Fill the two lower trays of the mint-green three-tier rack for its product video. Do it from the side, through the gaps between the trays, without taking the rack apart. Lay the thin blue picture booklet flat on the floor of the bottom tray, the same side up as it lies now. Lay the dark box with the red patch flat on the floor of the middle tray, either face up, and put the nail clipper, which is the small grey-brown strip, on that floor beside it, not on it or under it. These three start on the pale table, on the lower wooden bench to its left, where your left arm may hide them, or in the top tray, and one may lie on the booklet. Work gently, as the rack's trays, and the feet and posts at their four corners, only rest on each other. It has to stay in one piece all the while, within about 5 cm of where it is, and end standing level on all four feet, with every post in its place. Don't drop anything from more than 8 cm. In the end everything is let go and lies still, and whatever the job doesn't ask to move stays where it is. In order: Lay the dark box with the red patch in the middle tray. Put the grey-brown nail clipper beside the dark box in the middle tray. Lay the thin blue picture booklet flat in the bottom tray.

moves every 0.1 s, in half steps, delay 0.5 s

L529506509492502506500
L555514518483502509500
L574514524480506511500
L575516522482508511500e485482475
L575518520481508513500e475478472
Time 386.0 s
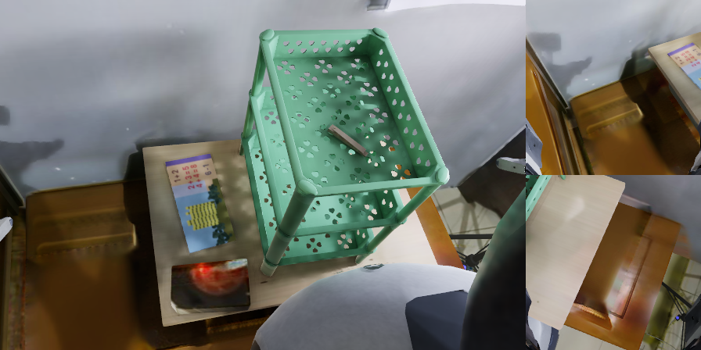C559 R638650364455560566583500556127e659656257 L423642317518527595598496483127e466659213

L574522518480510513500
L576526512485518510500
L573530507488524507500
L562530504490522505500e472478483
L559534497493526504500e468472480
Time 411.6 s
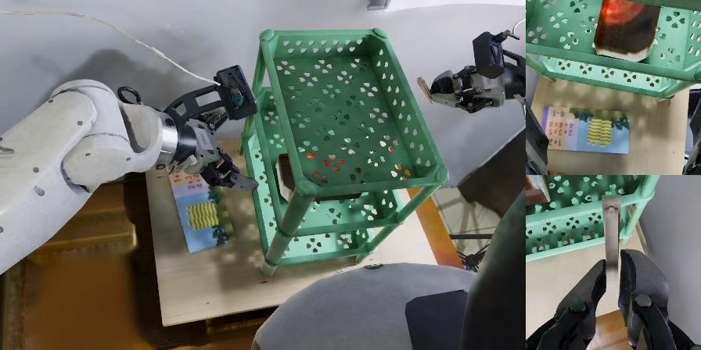C559 R599644383419556515512490599009e659574303 L515641343577555532538500408116e423615258

R497510491495498496493
R497508491495498496493
R498506493494500498493e476484512
R499504498e478484510
R502506499
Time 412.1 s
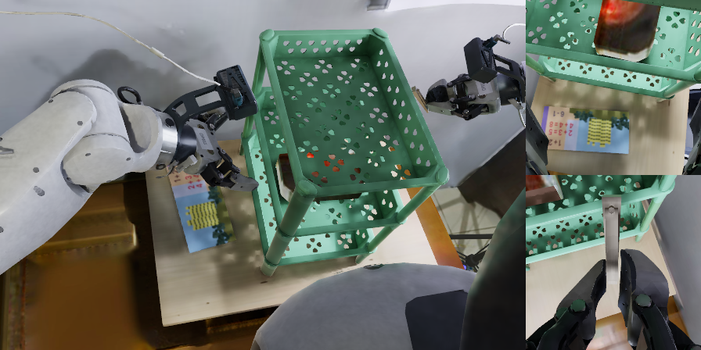C559 R597647380420559511511496599009e654570306 L515641343577555532538500408116e423615258

hold
hold
hold
R469500499501490496493
R440502499500482494493
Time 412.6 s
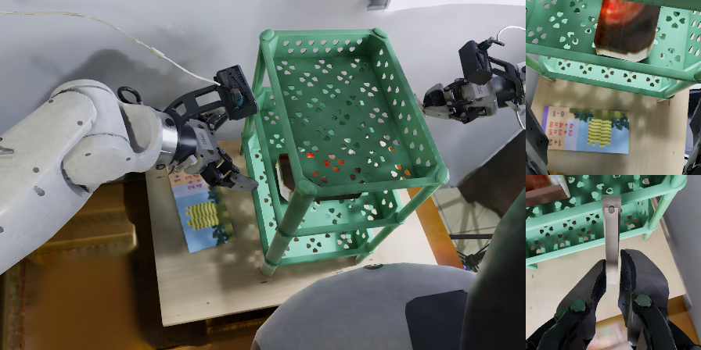C559 R597648378421560508510500599009e650567308 L515641343577555532538500408116e423615258

R432502498500482494493
R434506499500482494493
R430510498500480492493
R444508498502484494493e448492528
R451510498501488496493e449494523
R459514498500490494493
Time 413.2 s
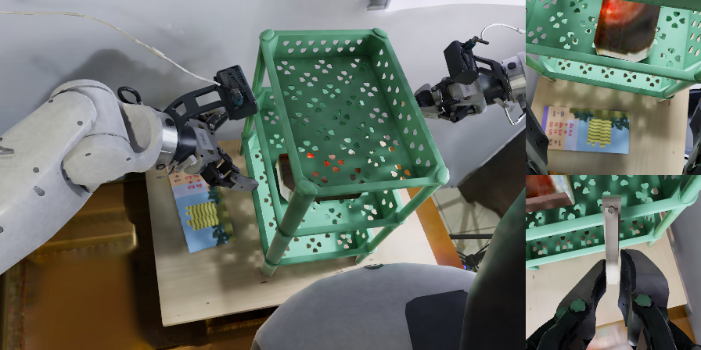C559 R590649378422563502503500600009e646567311 L515641343577555532538500408116e423615258

R461512497499490496493
R466510496500492500493
R471510498500494500493
R476510497500494500493e469500512
R479506500e467498511
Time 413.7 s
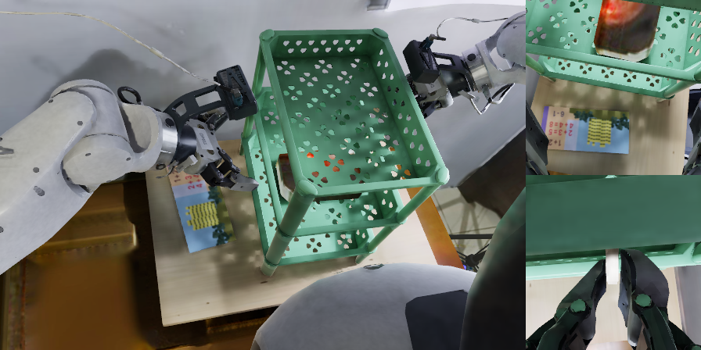C559 R576651377426566493490500600009e635565317 L515641343577555532538500408116e423615258

R492508500
R494508500499498502493
R494508500
R492508500e481502507
R492506500501498504493e477500506
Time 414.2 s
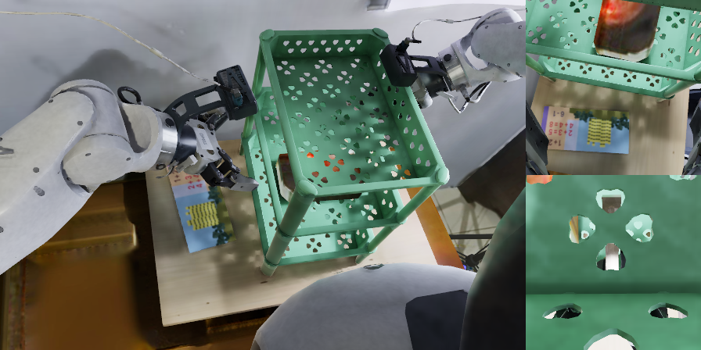C559 R568654376426567488484500599009e628566321 L515641343577555532538500408116e423615258

R494510498
R498510499
hold
hold
hold
